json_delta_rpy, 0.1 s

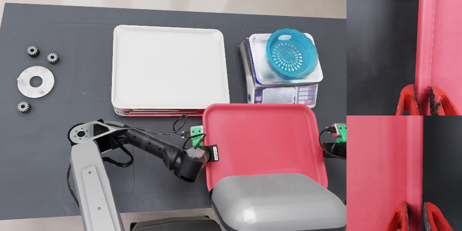R 278 -461 165, 29 -1 -96, -3 -100 0, 9. L 292 -22 160, 28 -45 -85, -2 -89 46, 9. Camera 183 206 1010, 27 -14 -95, -7 -99 13

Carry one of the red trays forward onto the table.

{"right": {"position": {"x": -2.9, "y": -2.9, "z": -3.7}, "grip": 0.00}, "left": {"position": {"x": -3.1, "y": -2.9, "z": -3.4}, "grip": 0.00}}
